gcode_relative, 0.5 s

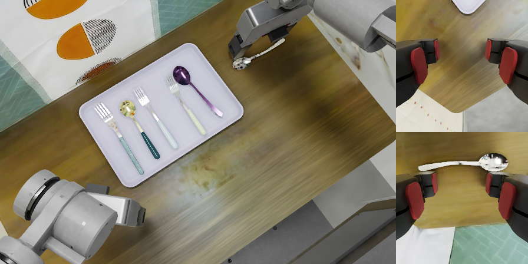R 557 -297 20, 19 -3 -98, 14 99 0, 106. L 370 270 96, 0 1 -100, -71 -70 0, 106. Camera 222 128 1032, 20 -14 -97, -56 -83 0

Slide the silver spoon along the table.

T1 G91 G1 X-26.5 Y1.7 Z-0.4 A0.3 B2.2 C-0.8 S105.9
